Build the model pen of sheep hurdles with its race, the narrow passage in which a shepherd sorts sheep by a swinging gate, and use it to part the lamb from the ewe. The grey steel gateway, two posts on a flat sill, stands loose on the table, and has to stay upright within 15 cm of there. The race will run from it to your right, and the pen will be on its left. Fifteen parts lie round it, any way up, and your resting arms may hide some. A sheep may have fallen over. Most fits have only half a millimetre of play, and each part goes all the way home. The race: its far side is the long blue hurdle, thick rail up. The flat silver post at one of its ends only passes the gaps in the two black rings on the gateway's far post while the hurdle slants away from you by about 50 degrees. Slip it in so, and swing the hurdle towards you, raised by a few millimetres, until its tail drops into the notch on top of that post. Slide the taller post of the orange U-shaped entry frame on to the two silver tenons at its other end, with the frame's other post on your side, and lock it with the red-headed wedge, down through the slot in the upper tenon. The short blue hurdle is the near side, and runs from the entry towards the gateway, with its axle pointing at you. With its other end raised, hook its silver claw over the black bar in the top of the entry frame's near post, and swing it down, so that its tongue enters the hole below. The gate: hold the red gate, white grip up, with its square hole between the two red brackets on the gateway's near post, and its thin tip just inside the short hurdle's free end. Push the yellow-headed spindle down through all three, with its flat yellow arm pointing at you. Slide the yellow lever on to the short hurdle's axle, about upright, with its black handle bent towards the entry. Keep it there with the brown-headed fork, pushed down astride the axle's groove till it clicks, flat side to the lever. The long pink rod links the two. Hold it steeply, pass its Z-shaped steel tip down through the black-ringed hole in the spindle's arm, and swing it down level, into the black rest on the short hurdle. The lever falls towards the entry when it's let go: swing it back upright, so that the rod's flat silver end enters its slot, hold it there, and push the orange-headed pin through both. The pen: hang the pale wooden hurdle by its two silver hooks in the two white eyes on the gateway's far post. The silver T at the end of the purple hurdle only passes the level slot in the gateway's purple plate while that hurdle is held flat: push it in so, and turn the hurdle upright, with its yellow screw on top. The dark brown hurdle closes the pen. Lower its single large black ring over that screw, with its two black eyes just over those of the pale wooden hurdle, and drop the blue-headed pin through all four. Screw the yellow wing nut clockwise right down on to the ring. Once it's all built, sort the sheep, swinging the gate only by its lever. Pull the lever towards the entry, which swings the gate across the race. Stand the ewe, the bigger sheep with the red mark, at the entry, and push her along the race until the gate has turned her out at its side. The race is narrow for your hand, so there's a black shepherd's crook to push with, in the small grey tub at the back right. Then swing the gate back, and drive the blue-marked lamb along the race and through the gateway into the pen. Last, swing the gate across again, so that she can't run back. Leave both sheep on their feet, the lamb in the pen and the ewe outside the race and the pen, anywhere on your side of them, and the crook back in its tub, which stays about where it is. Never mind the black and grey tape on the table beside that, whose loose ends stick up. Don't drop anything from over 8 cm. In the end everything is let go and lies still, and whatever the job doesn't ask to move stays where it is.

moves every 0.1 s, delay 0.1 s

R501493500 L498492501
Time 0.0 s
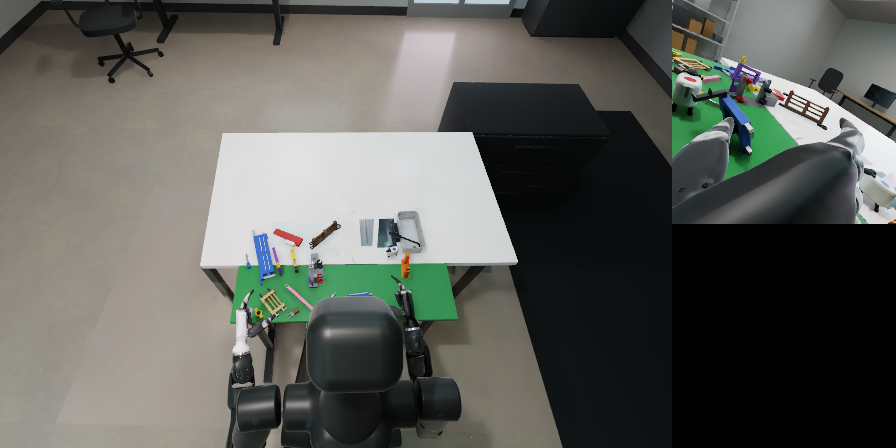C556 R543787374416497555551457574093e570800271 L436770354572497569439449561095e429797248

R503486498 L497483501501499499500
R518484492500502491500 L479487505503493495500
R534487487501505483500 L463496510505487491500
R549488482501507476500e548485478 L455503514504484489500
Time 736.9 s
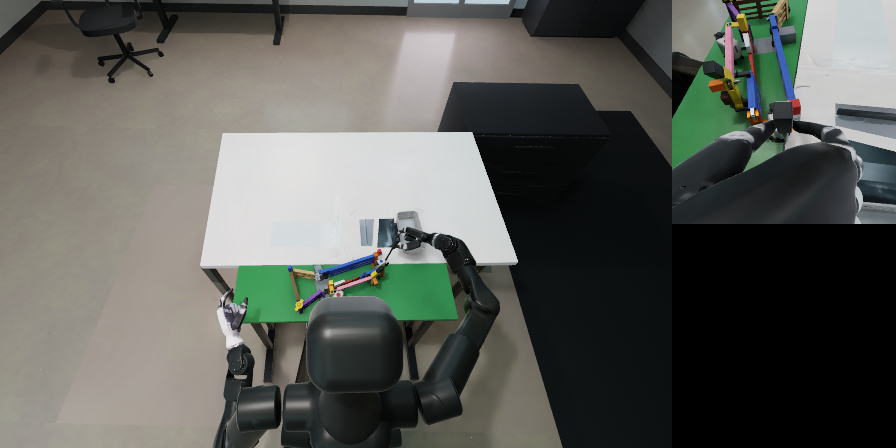C556 R556776415424562482483508598015e605737341 L415769361546459579414503551055e420795253

R494499498500499501491
R487499496
R483499495
R483499494
R484499494
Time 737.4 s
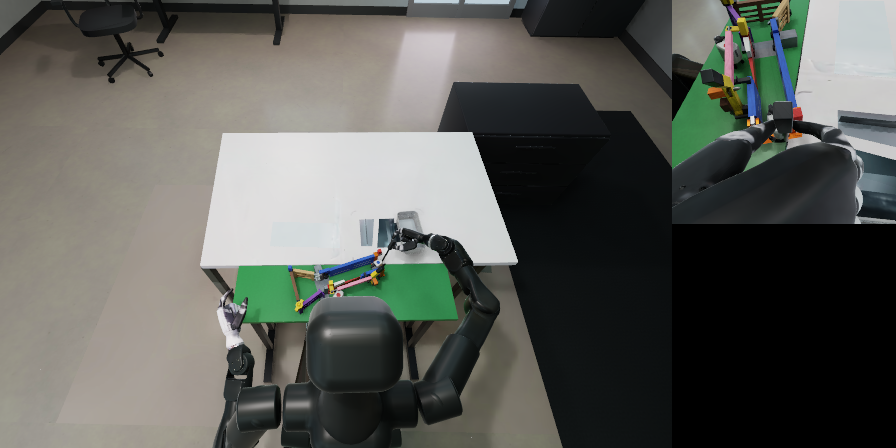C556 R552776414424562482483507598015e605737340 L415769361546459579414503551055e420795253

R485499493
R483500493
R482500493
R482499493
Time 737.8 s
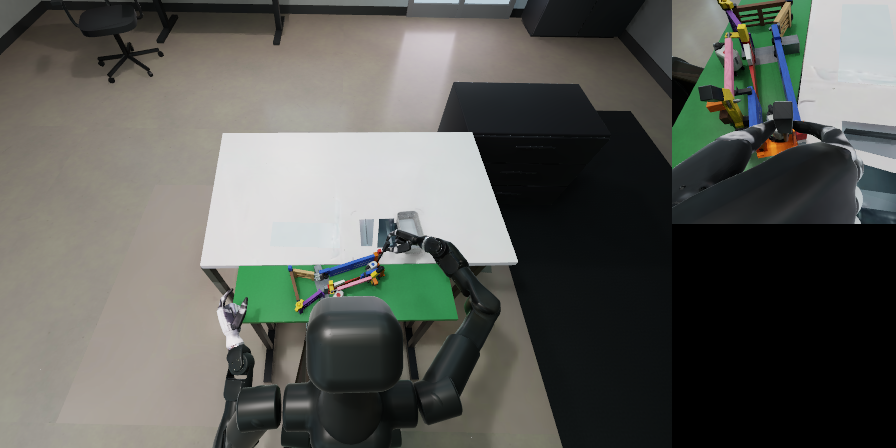C556 R546776412424562482483507598015e606737340 L415769361546459579414503551055e420795253

R482499493
R482499494
R482499494
R483499494
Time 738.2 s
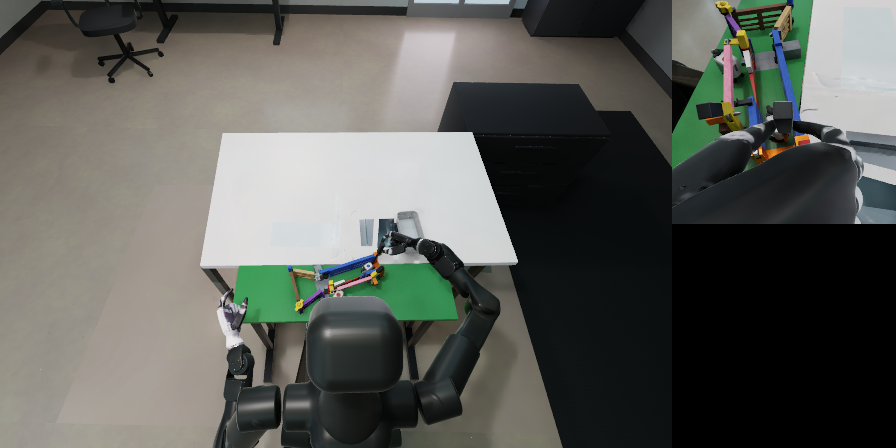C556 R541776410424563483484507598015e606738340 L415769361546459579414503551055e420795253

R485499494
R487499495
R492499497e499492503
R492498497e499490503
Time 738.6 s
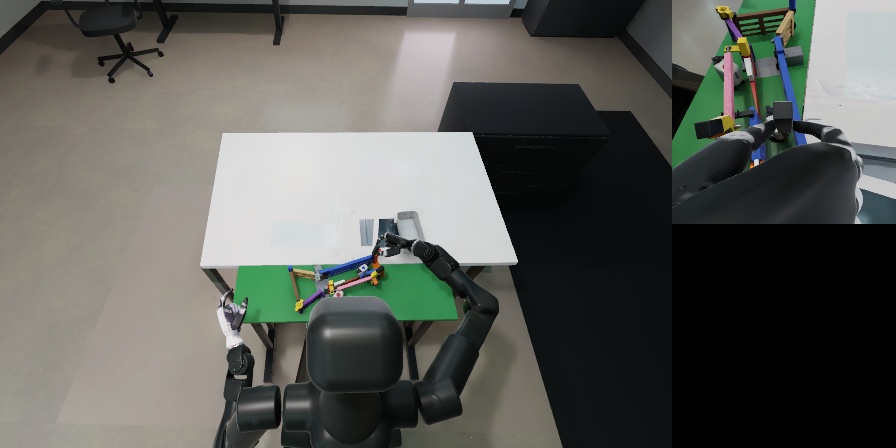C556 R536776408424562482483508598015e605738340 L415769361546459579414503551055e420795253

R492498497
R491495498
R491496498
R493497498
